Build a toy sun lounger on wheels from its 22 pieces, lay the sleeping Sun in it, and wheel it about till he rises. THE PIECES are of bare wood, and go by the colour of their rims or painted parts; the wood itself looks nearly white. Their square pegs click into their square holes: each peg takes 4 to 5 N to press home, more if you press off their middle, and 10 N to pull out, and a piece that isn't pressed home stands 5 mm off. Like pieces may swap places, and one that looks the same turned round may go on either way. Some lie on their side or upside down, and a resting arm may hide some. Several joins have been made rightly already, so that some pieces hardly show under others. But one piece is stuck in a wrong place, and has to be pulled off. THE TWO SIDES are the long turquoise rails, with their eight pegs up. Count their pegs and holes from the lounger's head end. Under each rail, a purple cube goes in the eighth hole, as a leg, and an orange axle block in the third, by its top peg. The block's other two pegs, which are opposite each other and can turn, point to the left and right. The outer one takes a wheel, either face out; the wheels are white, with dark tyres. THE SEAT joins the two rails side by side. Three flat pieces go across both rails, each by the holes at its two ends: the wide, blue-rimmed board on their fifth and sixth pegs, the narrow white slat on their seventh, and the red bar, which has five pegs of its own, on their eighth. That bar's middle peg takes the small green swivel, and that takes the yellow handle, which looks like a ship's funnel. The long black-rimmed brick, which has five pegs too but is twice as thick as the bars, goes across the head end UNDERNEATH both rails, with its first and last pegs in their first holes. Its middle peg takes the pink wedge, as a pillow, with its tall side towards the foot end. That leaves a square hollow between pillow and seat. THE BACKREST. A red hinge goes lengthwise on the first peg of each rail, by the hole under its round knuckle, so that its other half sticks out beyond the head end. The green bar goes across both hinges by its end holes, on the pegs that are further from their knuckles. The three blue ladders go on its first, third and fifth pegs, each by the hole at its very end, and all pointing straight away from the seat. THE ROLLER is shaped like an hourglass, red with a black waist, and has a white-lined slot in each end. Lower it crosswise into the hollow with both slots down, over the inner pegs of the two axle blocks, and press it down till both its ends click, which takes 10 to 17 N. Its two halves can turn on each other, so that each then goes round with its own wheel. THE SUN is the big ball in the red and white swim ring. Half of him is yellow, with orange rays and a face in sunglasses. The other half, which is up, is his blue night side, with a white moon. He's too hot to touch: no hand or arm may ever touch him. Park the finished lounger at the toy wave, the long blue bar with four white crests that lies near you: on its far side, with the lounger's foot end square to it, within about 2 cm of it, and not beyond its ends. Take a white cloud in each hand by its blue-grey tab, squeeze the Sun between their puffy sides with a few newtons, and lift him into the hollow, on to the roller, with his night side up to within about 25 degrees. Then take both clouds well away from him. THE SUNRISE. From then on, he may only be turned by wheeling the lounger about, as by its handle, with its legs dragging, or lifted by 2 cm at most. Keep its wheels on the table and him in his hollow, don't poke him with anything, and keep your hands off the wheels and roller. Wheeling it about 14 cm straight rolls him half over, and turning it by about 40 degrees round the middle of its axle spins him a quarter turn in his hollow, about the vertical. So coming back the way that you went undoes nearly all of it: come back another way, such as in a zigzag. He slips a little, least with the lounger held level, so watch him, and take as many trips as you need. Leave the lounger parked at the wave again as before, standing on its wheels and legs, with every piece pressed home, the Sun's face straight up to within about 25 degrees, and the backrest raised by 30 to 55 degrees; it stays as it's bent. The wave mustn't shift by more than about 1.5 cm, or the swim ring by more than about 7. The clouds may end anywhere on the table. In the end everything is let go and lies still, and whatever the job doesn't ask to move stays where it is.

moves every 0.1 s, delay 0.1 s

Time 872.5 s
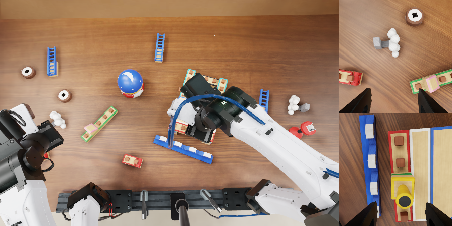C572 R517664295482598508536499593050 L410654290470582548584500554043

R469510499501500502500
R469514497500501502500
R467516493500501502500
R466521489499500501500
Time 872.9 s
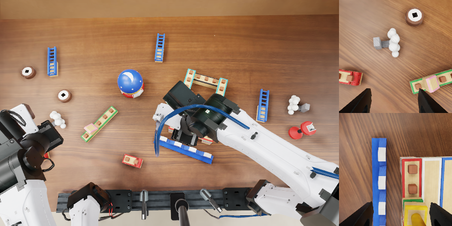C572 R506666294477597511532497595056 L410654290470582548584500554043

R469525485498500500500
R471527483498501500500
R470528480498501500500
R482523486497502498500
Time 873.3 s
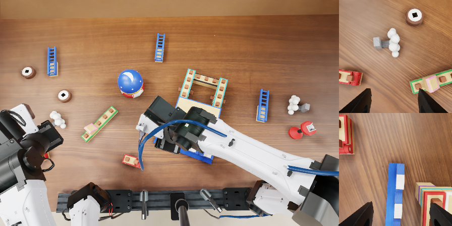C572 R493671289472595512528496596056 L410654290470582548584500554043

R483523484497502498500
R480524482498502500500
R474527476498500500500
R485524482497501498500
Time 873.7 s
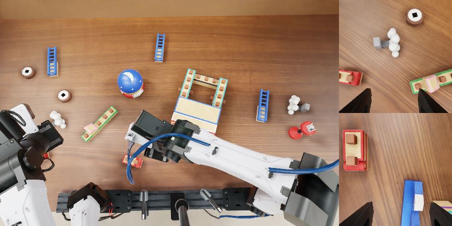C572 R485676283469594512526497596056 L410654290470582548584500554043

R488522484497502498500
R488521485498502499500
R487521483
R491522484497501498500
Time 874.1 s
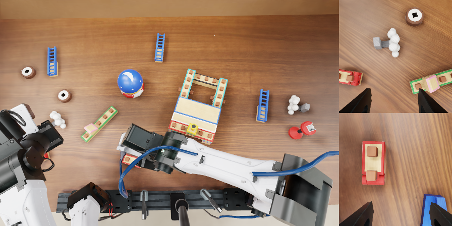C572 R479680278466593510524498597056 L410654290470582548584500554043

R494518490498502498500
R496516492498502498500
R497516492498502497500
R498516492498501497500
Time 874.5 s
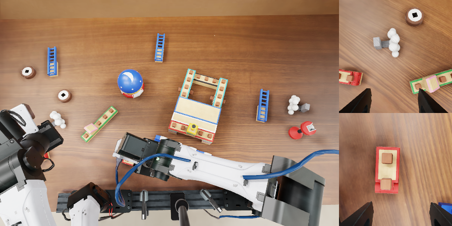C572 R476682274465593510524499597056 L410654290470582548584500554043

R498516492498501497500
R498515493499501497500
R497516493499501497500
R499515494499502497500
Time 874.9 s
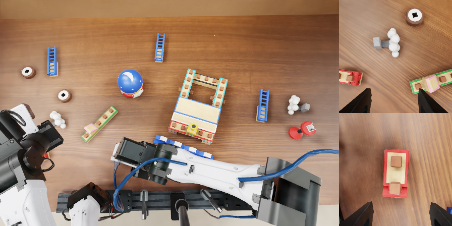C572 R474683272464593509523500597056 L410654290470582548584500554043

R501514497498502497500
R502512499498502497500
R502512500499502497500
R502512499499502497500
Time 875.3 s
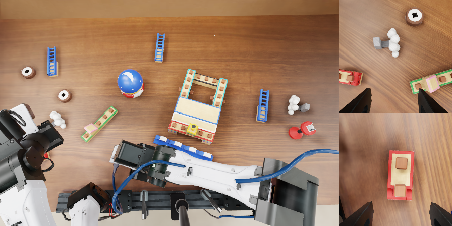C572 R473684270464593509523500597056 L410654290470582548584500554043

R502512499499502497500
R503510499499501497500
R501505500
hold
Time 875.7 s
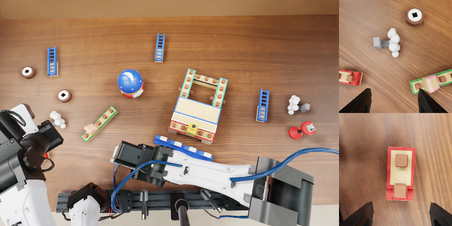C572 R474687270466594508525500597056 L410654290470582548584500554043

hold
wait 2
R491505502500503500500
R483510504500505501500
R482507504500505501500
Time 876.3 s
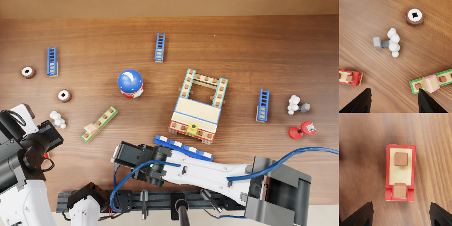C572 R474689270468594508526500597056 L410654290470582548584500554043

R487504505500503502500
R491503505501501503500
R494506505
R499508504500500500500
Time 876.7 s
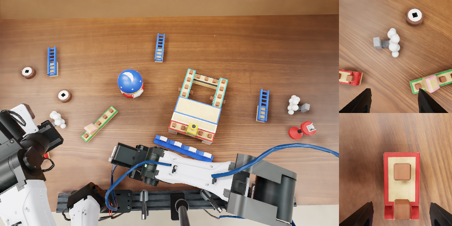C572 R471693271468594509528500596056 L410654290470582548584500554043

R503510502
R503511501
R502511501
R503510502
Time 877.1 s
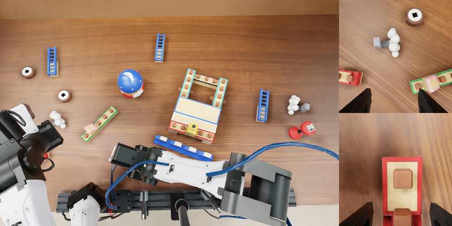C572 R470696271468594509528500596056 L410654290470582548584500554043

R501507502500500500500
R498503503501500502500
R498501503
R501501502
